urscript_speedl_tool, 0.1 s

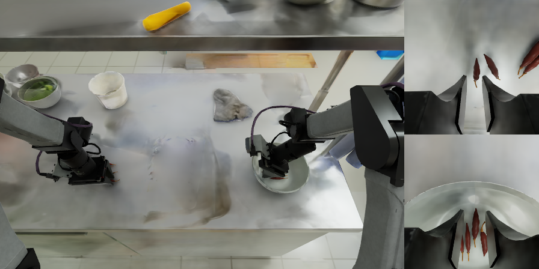R 201 679 334, -57 82 2, 7 3 100, 29. L -311 683 303, 0 100 0, -6 0 100, 21. Camera 700, -1 82 58, 100 1 0

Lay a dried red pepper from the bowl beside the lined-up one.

speedl(in_tool([0.000, 0.000, 0.000, 0.00, 0.00, 0.00]), a=5) # right
rq_move(169) # right
speedl(in_tool([0.002, 0.001, 0.005, 0.00, 0.00, 0.00]), a=5) # left
rq_move(192) # left
